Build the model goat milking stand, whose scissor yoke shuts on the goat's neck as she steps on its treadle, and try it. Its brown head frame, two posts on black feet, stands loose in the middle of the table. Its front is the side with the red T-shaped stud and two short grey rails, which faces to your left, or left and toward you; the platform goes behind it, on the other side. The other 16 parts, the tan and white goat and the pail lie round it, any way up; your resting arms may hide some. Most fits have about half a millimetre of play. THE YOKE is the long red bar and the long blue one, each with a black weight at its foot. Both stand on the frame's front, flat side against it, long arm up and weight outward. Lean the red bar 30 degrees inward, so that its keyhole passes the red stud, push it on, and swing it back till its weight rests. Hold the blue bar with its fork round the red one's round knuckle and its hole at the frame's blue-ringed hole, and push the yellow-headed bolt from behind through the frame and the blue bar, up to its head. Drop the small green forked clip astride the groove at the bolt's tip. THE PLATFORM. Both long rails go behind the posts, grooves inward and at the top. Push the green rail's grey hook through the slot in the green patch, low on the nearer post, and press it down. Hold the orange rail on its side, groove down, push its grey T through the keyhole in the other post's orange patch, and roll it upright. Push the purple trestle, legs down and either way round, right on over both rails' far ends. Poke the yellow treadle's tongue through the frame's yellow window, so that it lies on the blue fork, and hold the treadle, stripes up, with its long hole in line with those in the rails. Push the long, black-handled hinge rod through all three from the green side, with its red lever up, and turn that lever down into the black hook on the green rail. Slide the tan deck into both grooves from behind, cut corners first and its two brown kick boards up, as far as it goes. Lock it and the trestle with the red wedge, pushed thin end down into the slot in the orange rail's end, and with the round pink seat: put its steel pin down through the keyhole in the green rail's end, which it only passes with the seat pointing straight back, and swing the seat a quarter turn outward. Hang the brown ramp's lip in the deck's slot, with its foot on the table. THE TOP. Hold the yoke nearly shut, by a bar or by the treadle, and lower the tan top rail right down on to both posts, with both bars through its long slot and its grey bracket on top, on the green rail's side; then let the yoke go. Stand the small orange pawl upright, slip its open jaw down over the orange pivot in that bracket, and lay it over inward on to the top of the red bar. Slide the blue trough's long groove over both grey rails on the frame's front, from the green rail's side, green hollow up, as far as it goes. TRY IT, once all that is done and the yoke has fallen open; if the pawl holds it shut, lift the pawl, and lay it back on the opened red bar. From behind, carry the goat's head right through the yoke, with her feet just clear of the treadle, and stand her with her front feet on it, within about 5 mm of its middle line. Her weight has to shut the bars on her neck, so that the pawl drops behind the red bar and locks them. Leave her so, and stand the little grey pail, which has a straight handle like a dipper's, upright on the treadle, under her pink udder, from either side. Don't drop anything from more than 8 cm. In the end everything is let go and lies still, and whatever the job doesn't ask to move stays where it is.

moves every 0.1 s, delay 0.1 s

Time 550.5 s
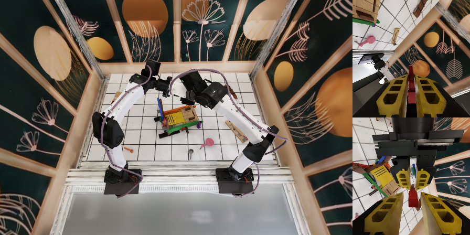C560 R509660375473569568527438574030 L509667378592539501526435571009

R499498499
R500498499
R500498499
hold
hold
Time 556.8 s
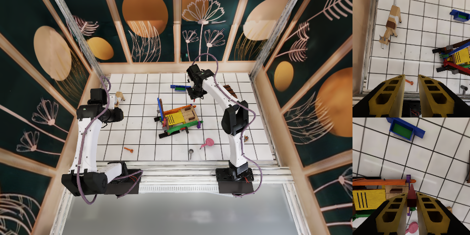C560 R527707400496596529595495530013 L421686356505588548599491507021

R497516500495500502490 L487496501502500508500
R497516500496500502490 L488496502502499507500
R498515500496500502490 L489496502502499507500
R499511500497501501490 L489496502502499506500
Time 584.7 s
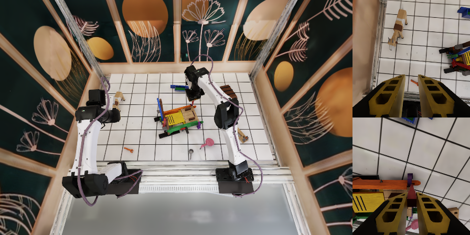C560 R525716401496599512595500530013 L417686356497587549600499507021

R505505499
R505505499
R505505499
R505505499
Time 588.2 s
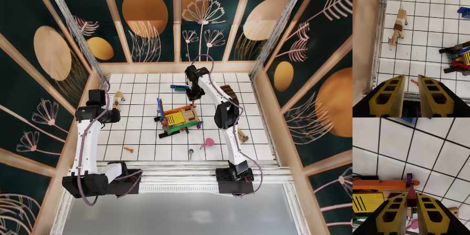C560 R526716401497599512596500529013 L417686356497587549600499507021

R504505499
R505505499
R505505498500500498490
R505505498
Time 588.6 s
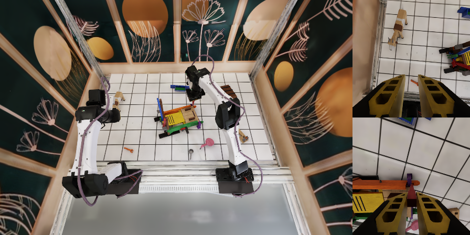C560 R526716401496599513596500529013 L417686356497587549600499507021

R505505498
R505505498
R505505498
R505505499
R505505498
R505505498
R505505498
R505505498
R505505499
R505505498
R505505498
R505505498
R504503498499500497490
R503502497498500497490
R502499497498500497490
R500497498498500497490
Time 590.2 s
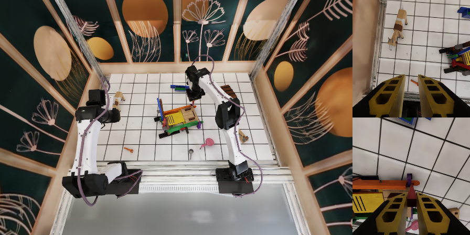C560 R526716401496599513596500529013 L417686356497587549600499507021

R500494499
R499490500500500498490
R499490500502500498490
R499490502503500499490
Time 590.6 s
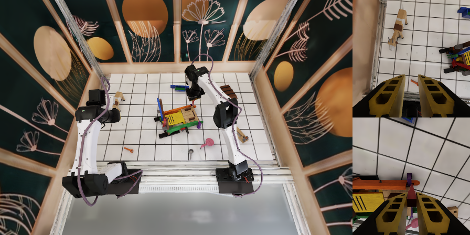C560 R526716401497599510596500529013 L417686356497587549600499507021

R498490502504500499490
R498490502504499500490
R500490503504499500490
R502490504504499500490
R505491504504499500490
R507491504504500500490
R507491504504500500490
R507491504504500499490
R507491504504500499490
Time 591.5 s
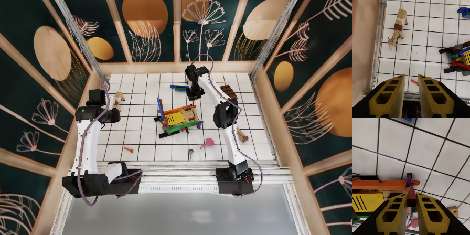C560 R526716401497599510596500529013 L417686356497587549600499507021

R507491503504500499490
R507491503504500499490
R507491504504500499490
R507491504504500499490
R507491504504500499490
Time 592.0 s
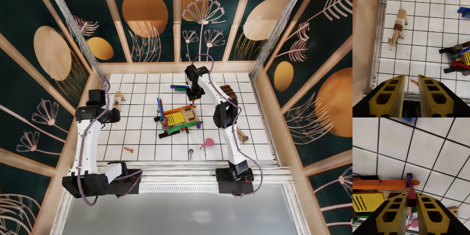C560 R526716401497599510596500529013 L417686356497587549600499507021

R507491504504500499490
R507491504504500499490
R507491504504500499490
R507491503504500499490
R507491503504500499490
R507491504504500499490
R507491504504500499490
R504491501503500499490
R501490498503500498490
R502488498503500498490
R502485497502500498490
R502483498503500498490
R500480500503500499490
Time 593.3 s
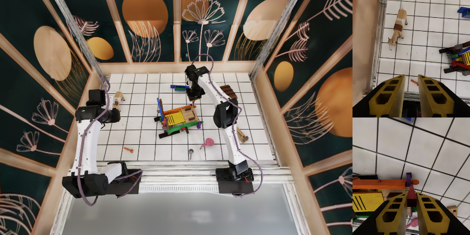C560 R526716401498600510596499529013 L417686356497587549600499507021

R495477505506499502490
R492475509509499504490
R492477507509499504490
R492477507508499504490
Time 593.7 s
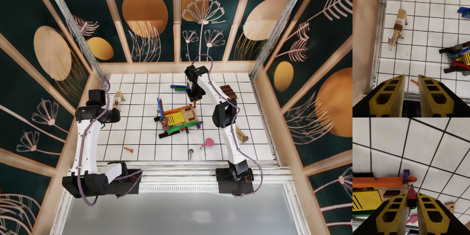C560 R528717400502600506596496529013 L417686356497587549600499507021

R492478507508499505490
R491477507508499505490
R491478507508499505490
R492478507508499505490
R492480507508499504490
R493481505507499504490
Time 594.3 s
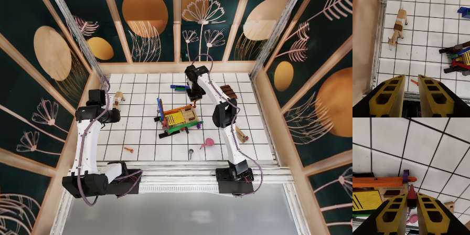C560 R528716400502600507596496529013 L417686356497587549600499507021

R494485505506500503490
R496492504503500502490
R497499502
R498504500
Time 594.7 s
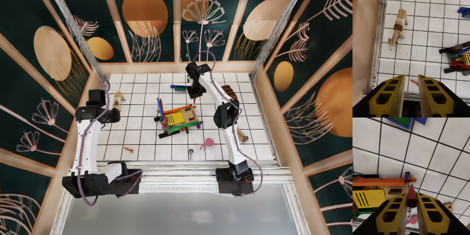C560 R527710402499599514596497529013 L417686356497587549600499507021

R499508498
R499508497
R499508498
R499508498
R499508498
R500508498
R500507498
R500507498
R496506505509500503490
R492503513521500508490
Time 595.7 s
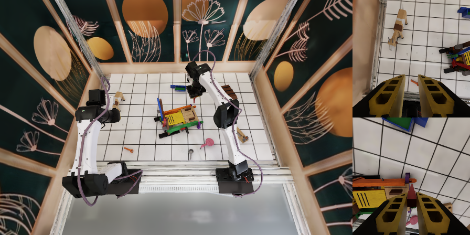C560 R527711402499599514596497529014 L417686356497587549600499507021

R493495512527500510490
R489471520535500514490
R489460523535501514490
R493466517529501511490
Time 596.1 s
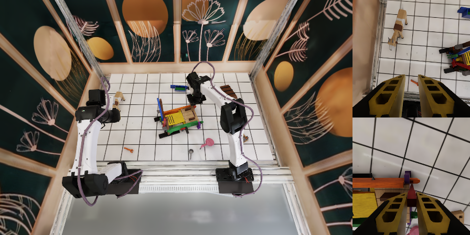C560 R528721397497598519595498530013 L417686356497587549600499507021

R497476510521501508490
R499482507516501506490
R500481506512501504490
R500479505510501503490
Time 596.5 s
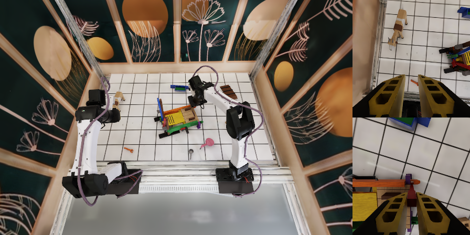C560 R527720396491594533595499530013 L417686356497587549600499507021

R499477506509501503490
R500477506509501503490
R500477506509501503490
R500477505509501503490
R500477505508501503490
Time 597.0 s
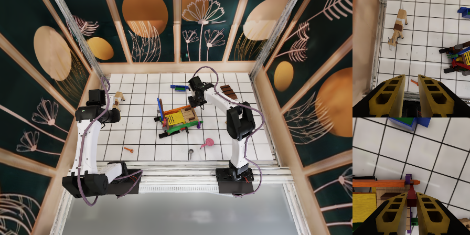C560 R527720396491593534595498530014 L417686356497587549600499507021

R500477505508501503490
R500479506508501503490
R500485506506501502490
R500494503
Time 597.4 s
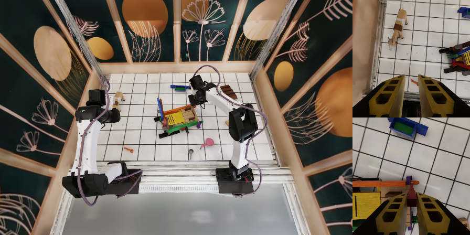C560 R527715397489591540596499529014 L417686356497587549600499507021

R501502501
R501504500
R500504499
R500504499
R500504499
R500504499
R500504499
R500504500
R500504499
R500503499
R500506500
R500508500498499498490
R500509500498499498490
R500511501497499498490
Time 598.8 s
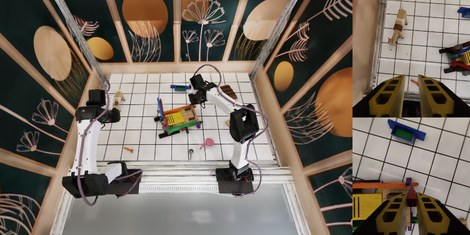C560 R527714398488590542596499529014 L417686356497587549600499507021

R500512501497498498490
R500512502497498498490
R500508502498499498490
R500506502
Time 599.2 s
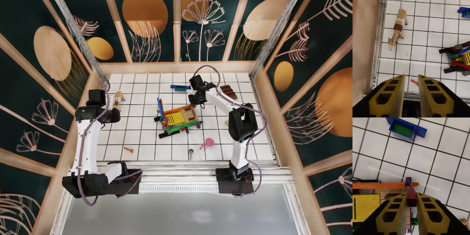C560 R527716398489591541596499529014 L417686356497587549600499507021

R500503502
R500502502
R500502502
R500502502
R499502502
hold
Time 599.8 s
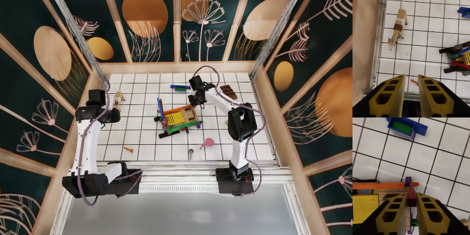C560 R527718398490591539596498529014 L417686356497587549600499507021

R500498501
R500498500
hold
hold
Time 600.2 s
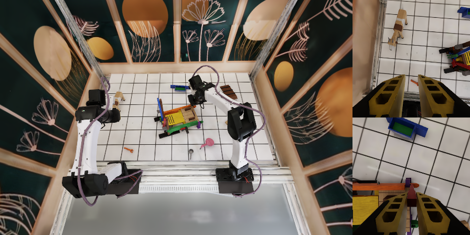C560 R527717399490591540596498529014 L417686356497587549600499507021

R501500498
R501501498
hold
hold
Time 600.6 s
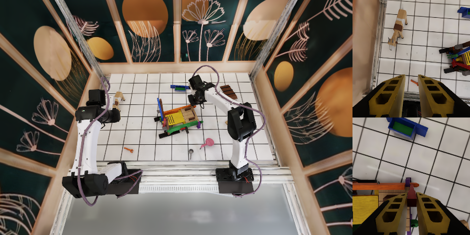C560 R527717399490591540596498530014 L417686356497587549600499507021

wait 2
R499501500
R499502500
R499503500
R500504499
R500504499
R500504498
R500505498
R500505497
R501506496
R501506496
R501507496
R500504498
R500504498
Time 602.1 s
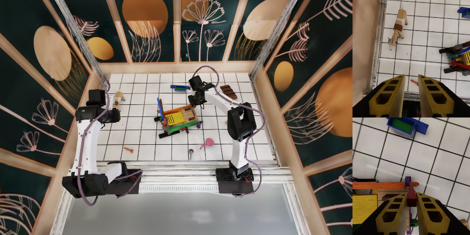C560 R527718398491592539595497530014 L417686356497587549600499507021

R500504498
R500504498
R500504498
R500504498
R500504498
R500504499
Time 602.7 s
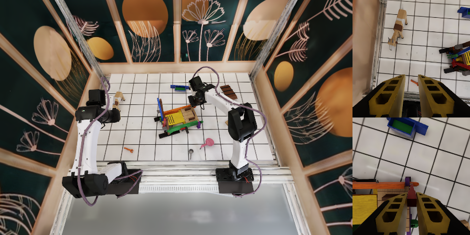C560 R527718398490591540595497530014 L417686356497587549600499507021

R500504499
R500504499
R500504499
R500503499
R500504499
R499503499
R499503499
R498503499
R498502500
R497503500
R497503500
R497503501
R497503501
R497503501
R497503502
R497503502
R497503502
R497503501
R498499501
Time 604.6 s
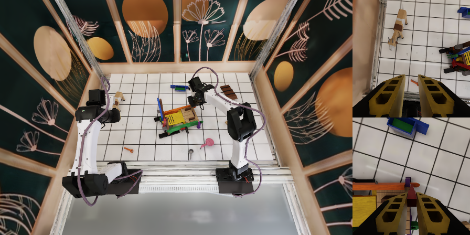C560 R527720398491591540595497530014 L417686356497587549600499507021

R498499500
hold
hold
hold
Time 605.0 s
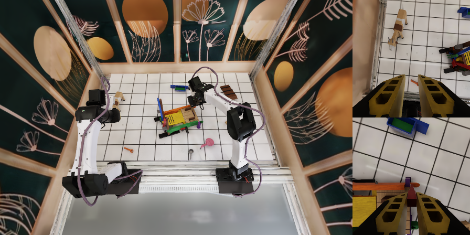C560 R527719398491591540595497529014 L417686356497587549600499507021

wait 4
R501501497496499500490
R502503494492499499490
R502503495490499498490
R502503495490499498490
R503503496491499499490
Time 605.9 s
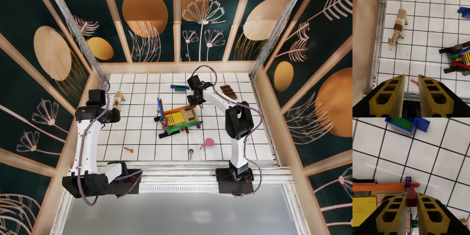C560 R527720399493593535595496529014 L417686356497587549600499507021

R503503496491499499490
R502503497492499500490
R502503499493500500490
R502502499494500501490
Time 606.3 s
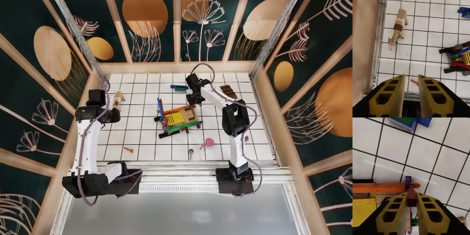C560 R526721399496595530595495530014 L417686356497587549600499507021

R501501500495499502490
R501501500496499502490
R501501500497499503490
R500502501497499503490
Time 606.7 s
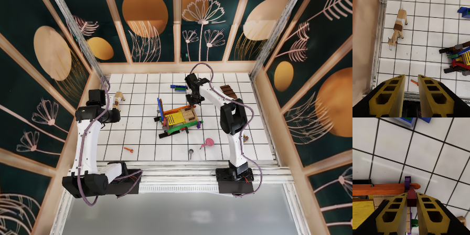C560 R526723400497596527595495530014 L417686356497587549600499507021

R500502501497500503490
R500503501498499503490
R500505501498499504490
R501506501498499504490
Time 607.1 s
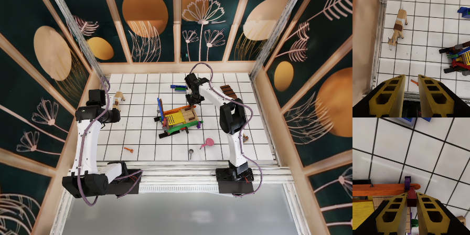C560 R526723400498597526595494530014 L417686356497587549600499507021

R501507500498499504490
R500507499498499504490
R499507499498499504490
R499507499498499504490
R500507500498499504490
R500507500498499504490
R500507500498499504490
R499506499498499503490
R499505499
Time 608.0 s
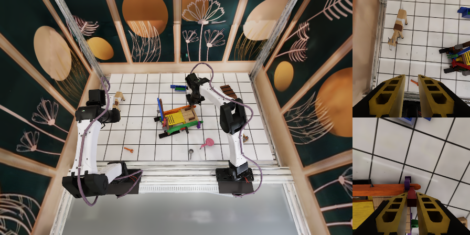C560 R526723400496597525595496529013 L417686356497587549600499507021

R499504499
R500503500
R500502500
hold
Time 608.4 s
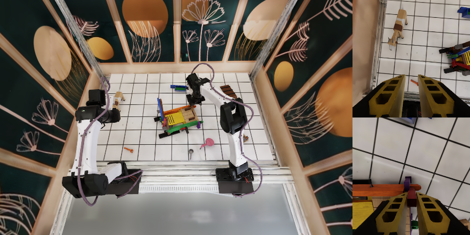C560 R526724400494597524595498530013 L417686356497587549600499507021

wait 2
R500501500
R499502501501500500490
R499503501
R499504500
R499505501
R499506501
R500506501
R501506500
R500506500
R500506500
R500506500
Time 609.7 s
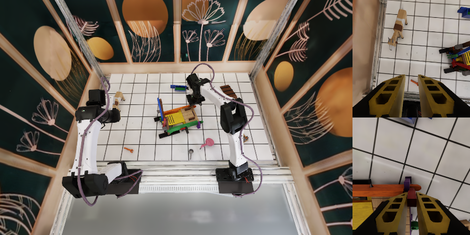C560 R526724400494597524595498530013 L417686356497587549600499507021

R500506500
R500506500
R500506500
R500506500
R500506500
R500506500
R500506500
R500506500
R500506500
R500506500
R500506500
R500506500
R501508497499500499490
R503509494498500499490
R503510493497500498490
R503511491496500498490
R503512491495500497490
R504513490494500497490
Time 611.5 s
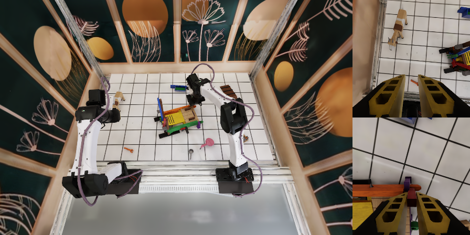C560 R526724400494597525595498530013 L417686356497587549600499507021

R504513490494500497490
R505513490494500497490
R504513490494500497490
R504513490494500497490
R504513490494500497490
R504513490494500497490
R504513490494500497490
R504513490494500497490
R504513490494500497490
R504513490494500497490
R504513490494500497490
R504513490494500497490
R504513490494500497490
R504513490494500497490
R504513490494500497490
R504513490494500497490
R504513490494500497490
R502506496497500499490
R500499501501500500490
R500499500
R500500499500500500490
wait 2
R501500498499500500514
R501501497499500499511
R503496494498500499509
R507488492498500497500
R506477492499500498500
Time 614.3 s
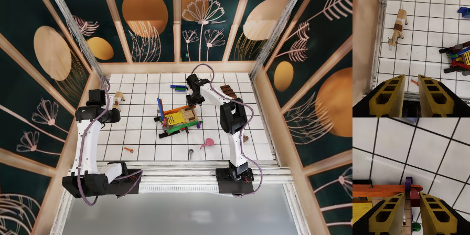C560 R526725400493597524595500530024 L417686356497587549600499507021

R505466492501500499500
R505466494
R505467495
R505468496
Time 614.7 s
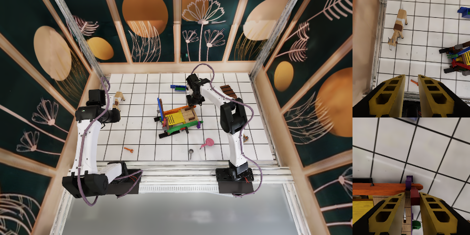C560 R526725399493597523595500531024 L417686356497587549600499507021

R504468496503501499500
R505468496503501499500
R505469497503501499500
R504471497503501499500
